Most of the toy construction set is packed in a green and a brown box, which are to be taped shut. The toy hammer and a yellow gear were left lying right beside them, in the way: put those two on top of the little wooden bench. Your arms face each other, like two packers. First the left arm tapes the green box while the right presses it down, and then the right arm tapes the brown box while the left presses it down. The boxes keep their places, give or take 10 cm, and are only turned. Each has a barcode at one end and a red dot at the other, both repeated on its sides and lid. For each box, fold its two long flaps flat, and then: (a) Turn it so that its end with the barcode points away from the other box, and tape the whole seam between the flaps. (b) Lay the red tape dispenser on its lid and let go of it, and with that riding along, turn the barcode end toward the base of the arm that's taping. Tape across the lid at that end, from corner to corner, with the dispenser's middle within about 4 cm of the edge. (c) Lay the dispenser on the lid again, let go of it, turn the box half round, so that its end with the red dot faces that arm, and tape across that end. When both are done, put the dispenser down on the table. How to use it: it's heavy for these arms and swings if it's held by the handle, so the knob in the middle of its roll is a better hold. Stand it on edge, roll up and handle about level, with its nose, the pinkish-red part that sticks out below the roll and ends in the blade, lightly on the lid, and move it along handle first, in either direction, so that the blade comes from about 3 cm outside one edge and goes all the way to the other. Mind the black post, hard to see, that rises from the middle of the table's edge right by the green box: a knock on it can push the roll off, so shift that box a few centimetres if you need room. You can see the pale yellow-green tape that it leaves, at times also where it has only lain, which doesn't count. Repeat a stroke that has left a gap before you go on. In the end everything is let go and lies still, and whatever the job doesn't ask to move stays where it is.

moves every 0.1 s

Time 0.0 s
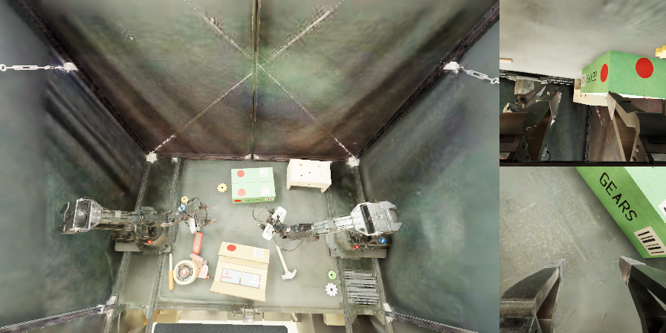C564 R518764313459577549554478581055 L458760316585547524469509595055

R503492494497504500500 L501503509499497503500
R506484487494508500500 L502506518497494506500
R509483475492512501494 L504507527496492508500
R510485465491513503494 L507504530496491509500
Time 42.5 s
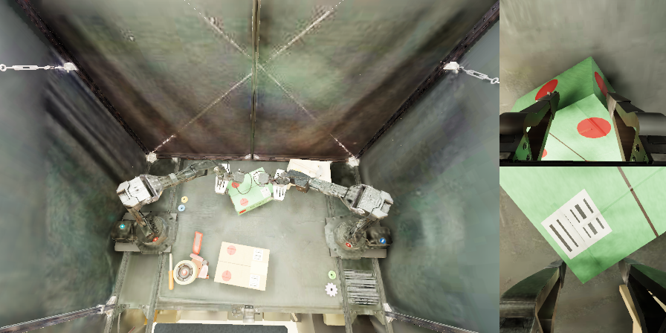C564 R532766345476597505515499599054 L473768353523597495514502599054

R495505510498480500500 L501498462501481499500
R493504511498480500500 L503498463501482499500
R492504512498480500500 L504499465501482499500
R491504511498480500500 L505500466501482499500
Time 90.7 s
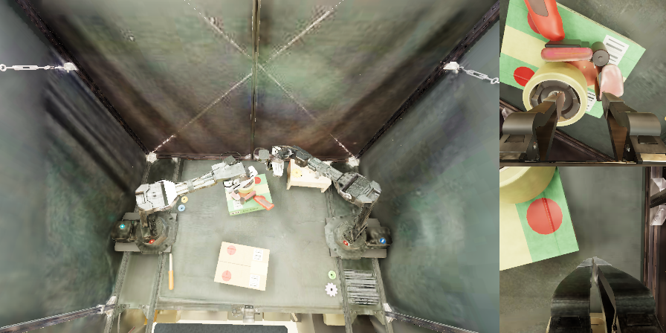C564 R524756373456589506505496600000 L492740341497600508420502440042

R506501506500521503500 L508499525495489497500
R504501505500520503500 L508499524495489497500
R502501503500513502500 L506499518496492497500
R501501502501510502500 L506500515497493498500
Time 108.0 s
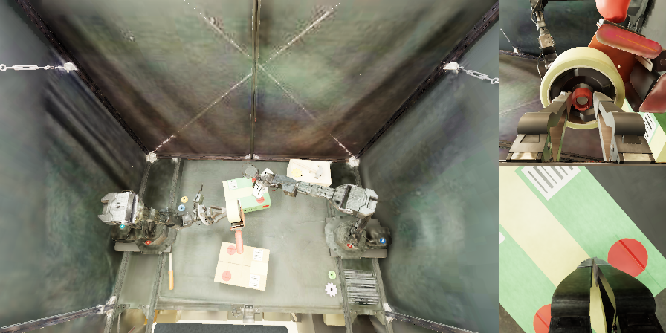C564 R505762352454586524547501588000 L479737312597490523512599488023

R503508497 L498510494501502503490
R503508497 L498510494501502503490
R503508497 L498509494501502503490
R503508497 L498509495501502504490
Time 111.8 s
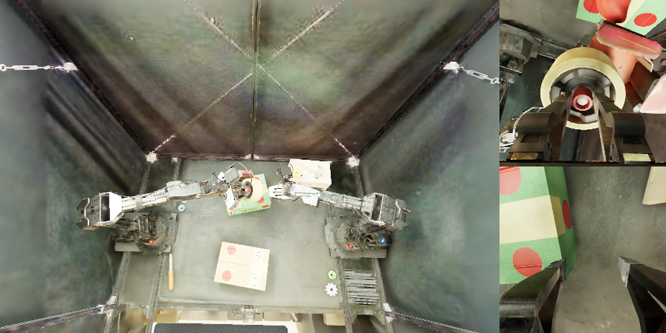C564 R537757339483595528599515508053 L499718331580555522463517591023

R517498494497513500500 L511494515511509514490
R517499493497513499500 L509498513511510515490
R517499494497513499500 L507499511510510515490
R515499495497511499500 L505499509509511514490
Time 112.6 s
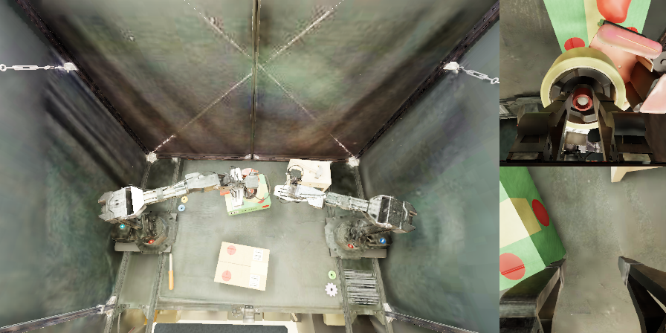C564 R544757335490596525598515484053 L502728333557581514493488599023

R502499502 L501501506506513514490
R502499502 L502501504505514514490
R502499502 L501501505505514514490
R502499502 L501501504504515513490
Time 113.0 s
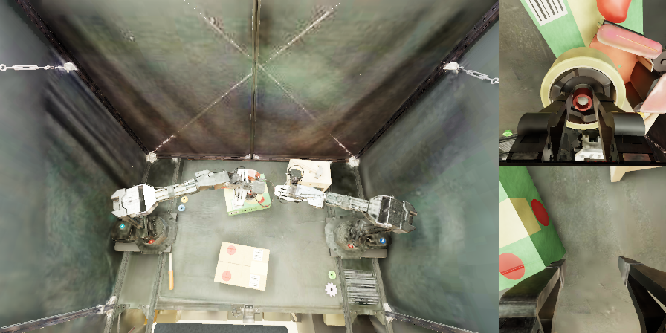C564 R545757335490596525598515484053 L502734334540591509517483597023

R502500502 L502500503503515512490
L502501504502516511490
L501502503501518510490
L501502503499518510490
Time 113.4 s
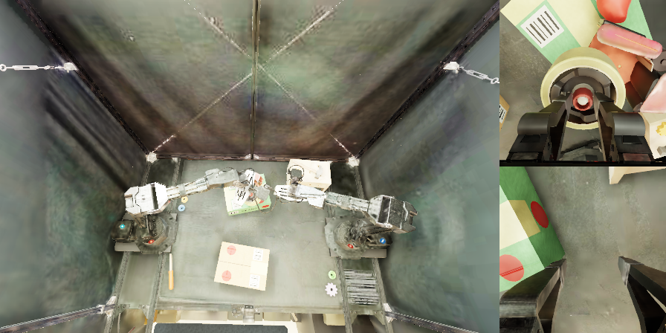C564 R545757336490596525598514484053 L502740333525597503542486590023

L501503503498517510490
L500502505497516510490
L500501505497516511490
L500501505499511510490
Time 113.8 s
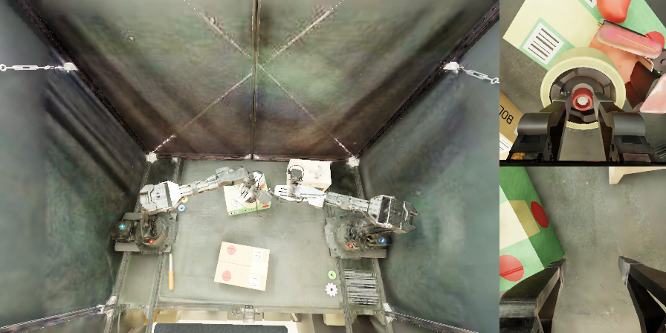C564 R545757336490596525598514484053 L502745333512599496560496580023

L499499505501507509490
L500496504503505506490
L501494502503503503490
L501493500502502501490
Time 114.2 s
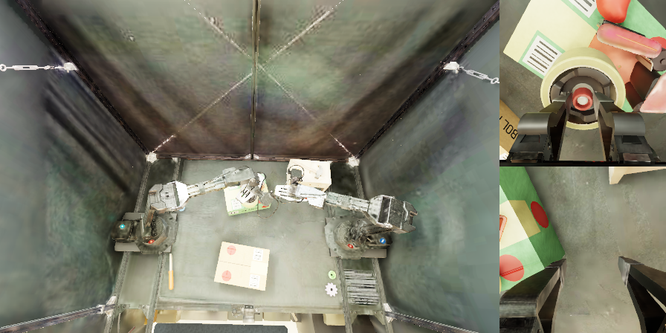C564 R545757336490596525598514484053 L501749335501600496565502576023

L501495500502501500490
L501497500
L502498500
L502499499
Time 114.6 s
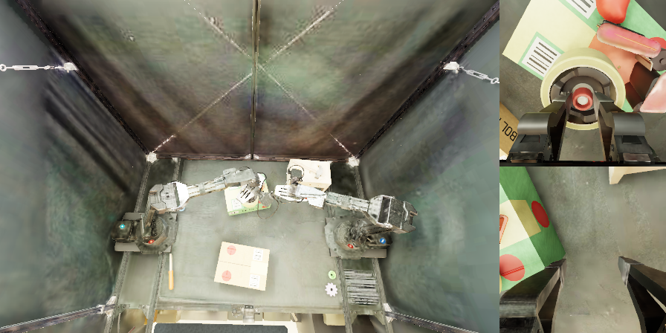C564 R545757336490596525598514484053 L501749335500600498566501576023

L501498499501500500519
L500498499501500500519
L500498498500500500516
L498496498
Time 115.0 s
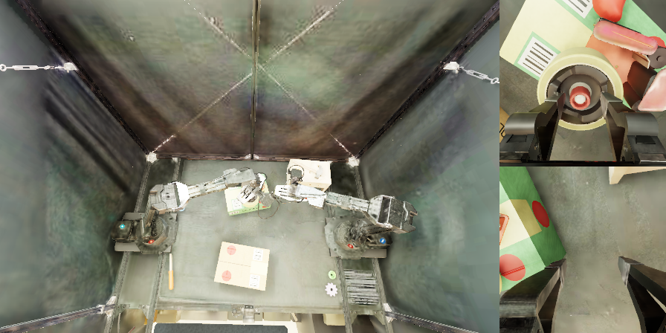C564 R545757336490596525598514484053 L502750336501600499566500575040

L497497497
L498496498
L499496499
L500496500
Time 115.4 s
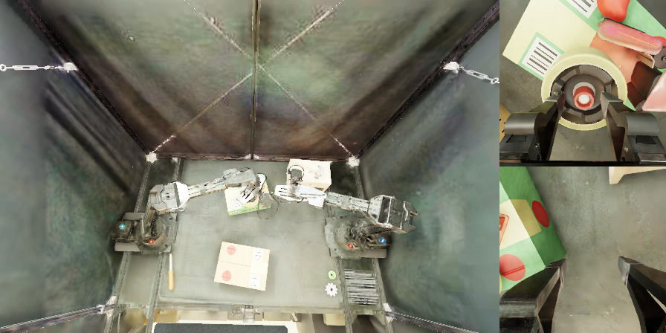C564 R545757336490596525598514484053 L501750335500600498566501575040

L501496500
L501496501
L501496501
L501498501
L501498501
L501498501
L500498501
L500498500
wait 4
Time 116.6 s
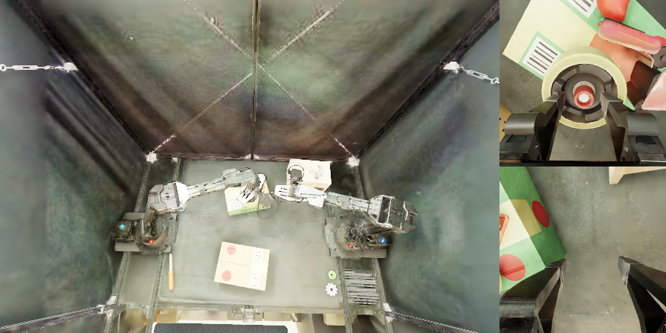C564 R545757336490596525598514484053 L502749335500600498566501575040

hold
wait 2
R500496501 L500493501
R500494500 L501485503500501500500
R499488500 L505479512500506496500
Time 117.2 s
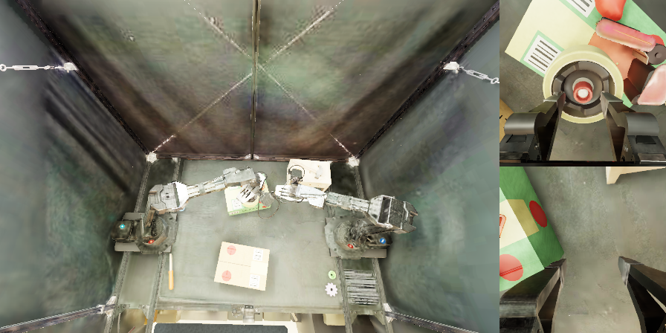C564 R546756335491596525598513483053 L502746335501600498567500574040

R497483501 L509479521500511493500
R496481501 L513484533500515490506
R496481501 L515490541501515490506
R496486501 L511499530500510494500
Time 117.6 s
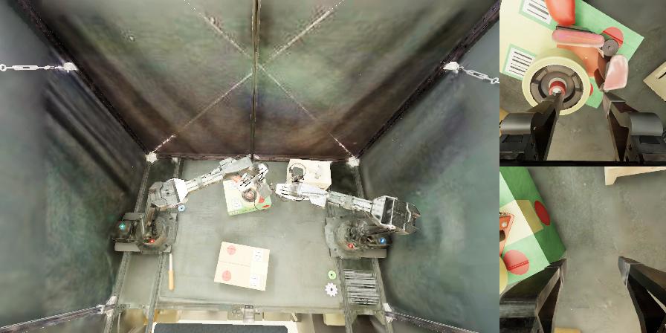C564 R546751335491596525598513483053 L507738345513599498578491561045

R496485501 L512505529501511494500
R496484501 L515506532501515493500
R495486501 L512507525501511495500
R490480499 L511507531502510495506
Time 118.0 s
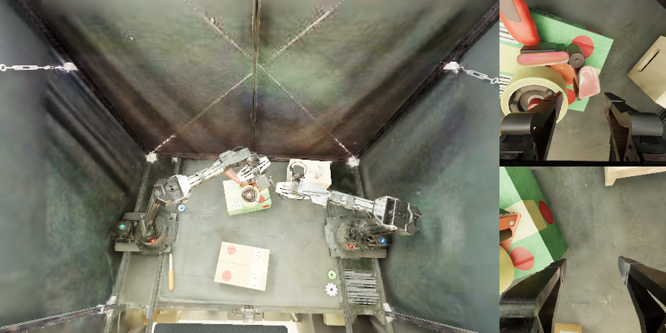C564 R546747336491596525598513482053 L511737353521598498586483548046

R485472498 L514506533503514493506
R474473494 L515508535504515492506
R463479489 L513510536504513493500
R462488488 L511511530503511495500
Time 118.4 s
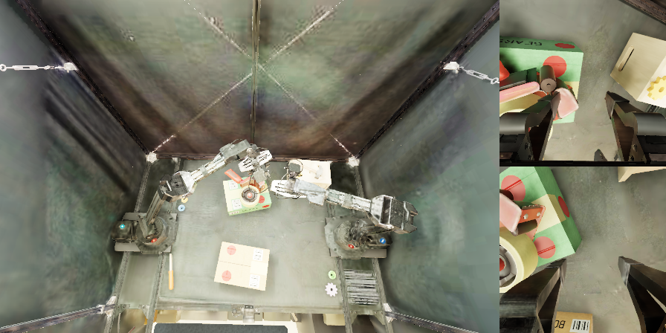C564 R539740334491596525597514482053 L515737363529596498591473532052

R460495488 L510516523502511496500
R459500488 L509522520502512497500
R457502488 L508524520502512498500
R457503486 L505529515501513499500
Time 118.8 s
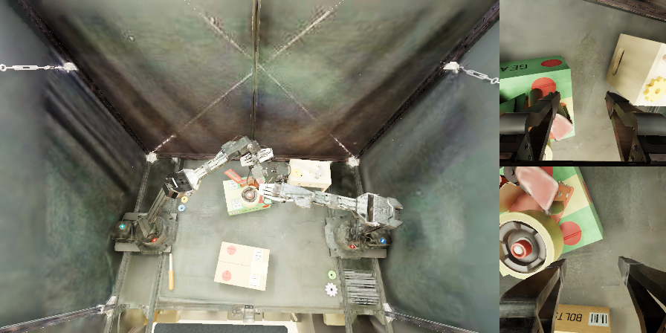C564 R525740330491596525597514482053 L519742370534594497593467515052

R456503486 L502533510500513501500
R457503487 L500534506499513501500
R456503486 L498536503498512502500
R456503487 L497535501498511503500
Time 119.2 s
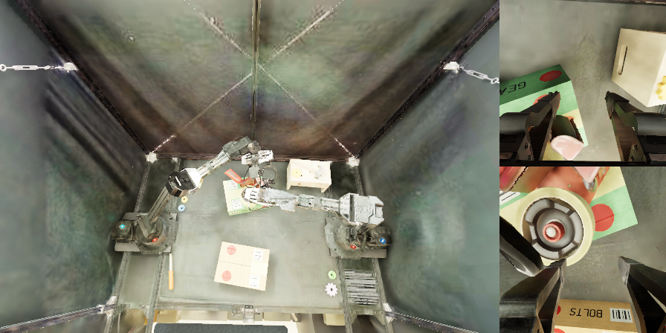C564 R511742326491596525597514482053 L520748372535594493594465498052

R457503486 L496535500497510503500
R457502486 L495532499497509503500
R457502486 L495529499497507503500
R456501485 L495527500498505503500
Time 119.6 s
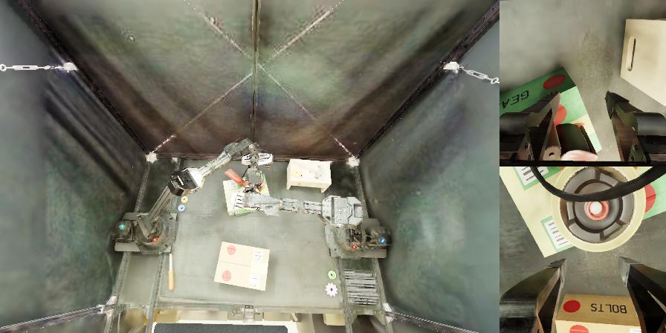C564 R496744322491596525598514482053 L520754371533594489593466488052

R470500489 L495523500498503503500
R471503490 L495523500497503503500
R467505490 L495524499497504503500
R462508488 L494525500498504503500
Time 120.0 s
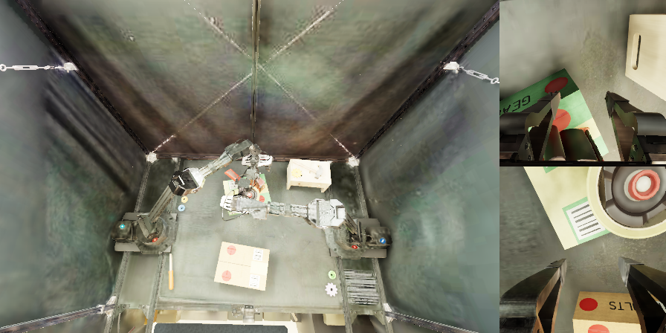C564 R486747319491597525598513482053 L520758371532594487593466484052

R469517488 L495523500498502502500
R476525492 L494524500497501502500
R481528496 L494522500497500502500
R487515498 L495518500498500502500
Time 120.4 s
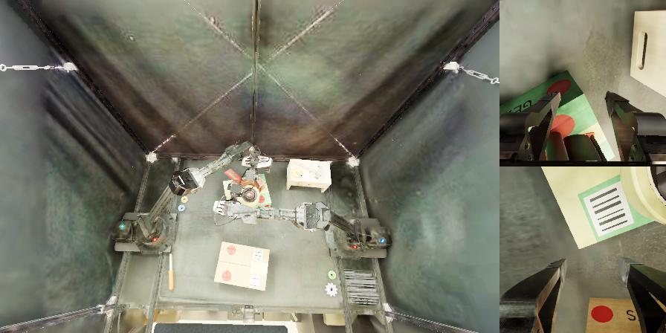C564 R479757317492597525598512482053 L520761371532594486592466482052

R493512499 L495518500498500502500
R496511499 L495518500498500503500
R498514499 L495518500498499503500
R500513500 L494518499498500503500
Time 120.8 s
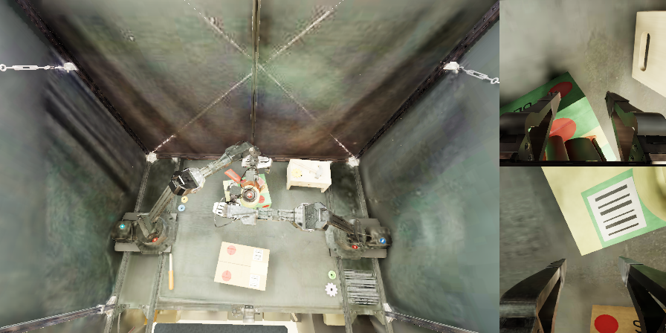C564 R478762317491596525598514483053 L520763371532594486592466482052

R500511500 L494519499498500503500
R500507500 L495517499498500502500
R500505501 L495516499
R500505501 L495515499
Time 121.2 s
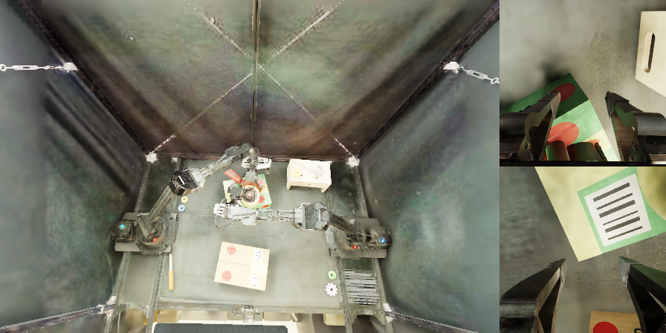C564 R478766317491596525598514483053 L520765371532594486592466482052

R500505501 L495514499498500502500
R500506501 L495513500
R500505500 L495513499
R499502501 L495512499
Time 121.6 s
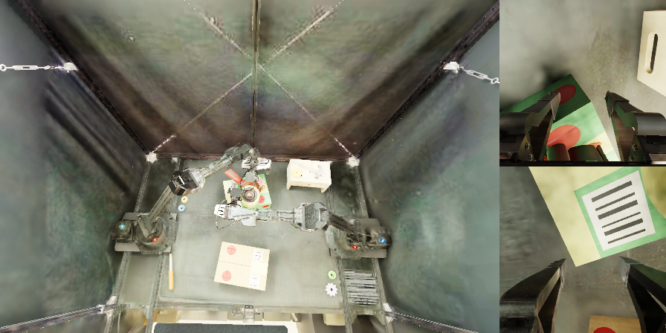C564 R478768317491596525598514483053 L520766371532594486592466482052

L495511499498500502500
R499498501 L495510499
R499497501 L495510499
R499497501 L496508500
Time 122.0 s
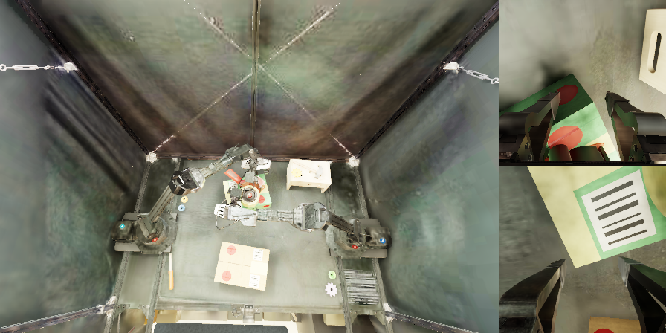C564 R478769317491596525598514483053 L519767370531594485592466482052

R499497500 L497507500
R499497500 L498505500
R499497500 L499504500
R499497500
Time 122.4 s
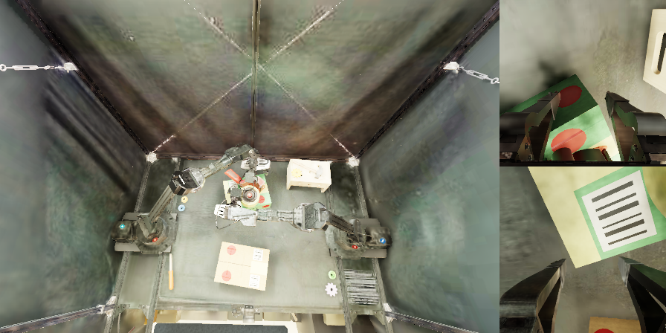C564 R478769317491596525598514483053 L519768371530594485593467483052

R500498500
R500498500
R500498500
R500497500
R500498500
R500498500
R500498500
R500498500
R503498503 L499500497
R506497506501500500500 L498500494
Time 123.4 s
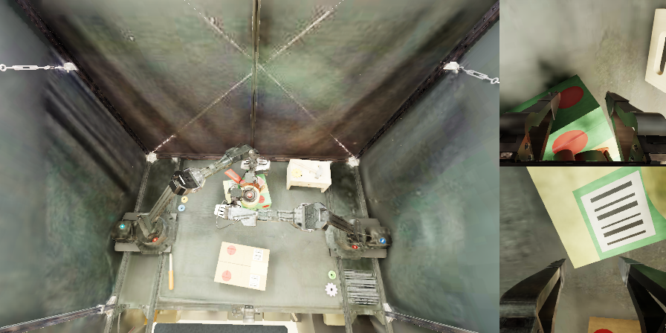C564 R479769317491596525598514483053 L518770370530594484593468483052

R510496508501497498500 L494499493499496500500
R514496508501495496500 L491492493498493500500
R517497502500490493500 L486490496494488501500
R521497499501486491500 L483490499491484502500
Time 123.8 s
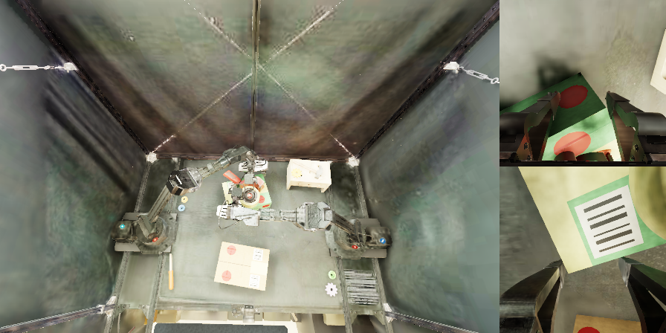C564 R482768317492597524599510494054 L515771370530594483595468495053

R524498500501484491500 L481490502489482504500
R525499500501483492500 L480490504488482505500
R525501501500483494500 L478490503488482505500
R525501501500482496500 L478491502489483506500
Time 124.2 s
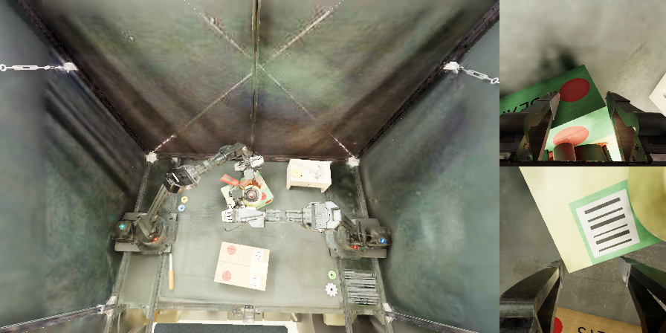C564 R488767314494597524599503514055 L509770371530593478595474518054

R526502502500481498500 L478490500489483507500
R527503502501480499500 L477491498488483507500
R527504503501480499500 L477491496488483507500
R528504504500480498500 L477491496489483507500
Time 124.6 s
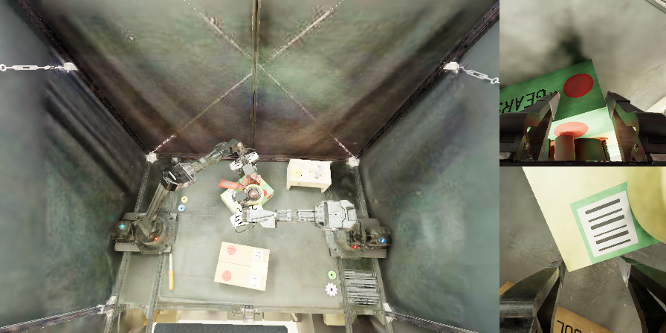C564 R496766313489597522592502539055 L502769372527592472590486542054

R528505507500480498500 L478492494491482507500
R527505508500480499500 L478492493492482506500
R527506511500480499500 L479493492495481503500
R528507513500480498500 L480493490496480502500
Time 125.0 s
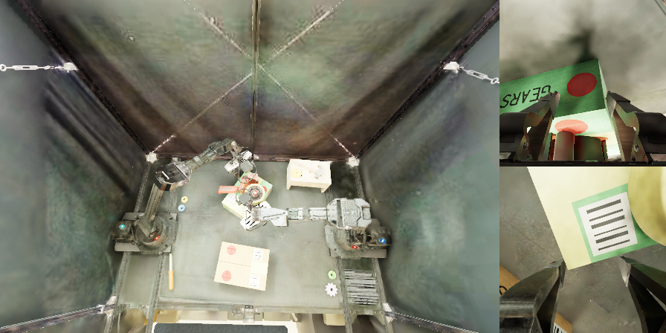C564 R506766312482597518574501567055 L493769371528591470576499565054

R528507515500480498500 L480494488498479501500
R527507516499480498500 L481495486499478500500
R525507518499481499500 L482495484500478499500
R524507519499481499500 L483495483499478499500
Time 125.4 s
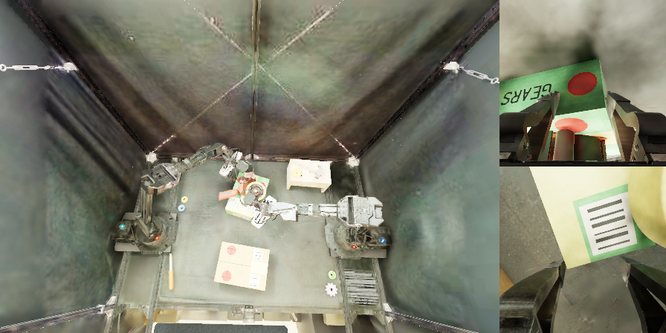C564 R514765315478597513552500585055 L486768369535591478554500584054

R523507520499481499500 L484496481499479499500
R522507521499481499500 L485496479499479499500
R521507522499482499500 L486498477500479500500
R520507523499482499500 L488498476500479500500
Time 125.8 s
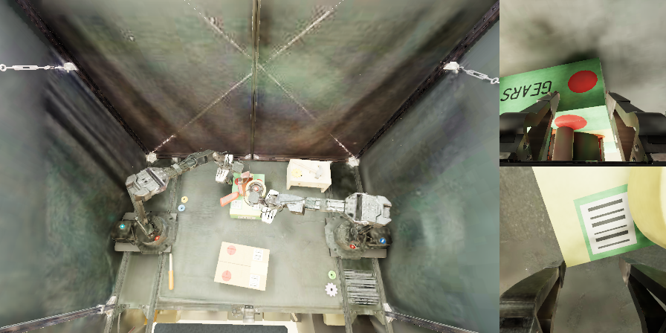C564 R520765320476597507526500596055 L479767365540591489527500596054

R519508524499481498500 L490499473500480500500
R518508525499481499500 L491500471499481500500
R516508525499481499500 L493501469500481500500
R514507526499482499500 L495501467500481500500
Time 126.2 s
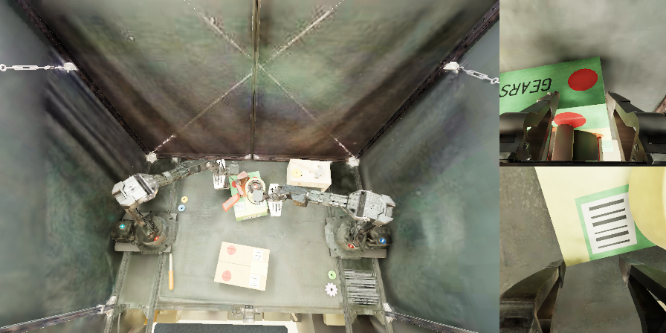C564 R525765327475597500498499600055 L474767359542591501497500600054

R513508527499482498500 L497502466500482500500
R510507528498482499500 L498502465499483500500
R506508529498481499500 L499503465499483501500
R504508529498481499500 L500503464500483501500
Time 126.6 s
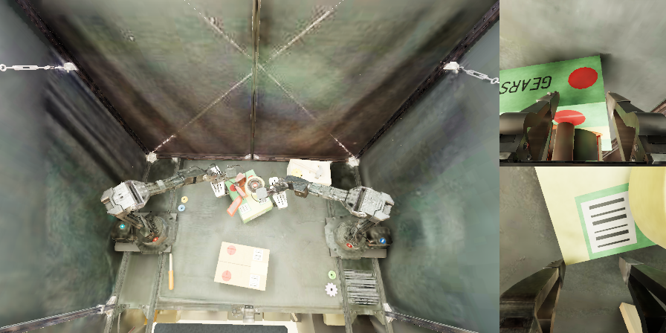C564 R529765334477597494470499595055 L472766351540591512469501595054

R501507529498481499500 L502504464500483501500
R499507528498481500500 L504505464500483501500
R496507527498481500500 L507504464500484501500
R495507528498481500500 L508504464501485501500
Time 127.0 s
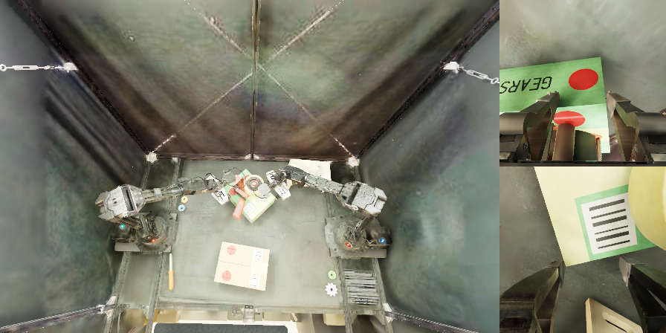C564 R530765343481597488445500584055 L471767343534591522442502581054

R492507527498481500500 L510503463501485501500
R489507526498481501500 L511503464501485501500
R486507523498480501500 L513502465501485501500
R485507521498479501500 L515501468501485500500
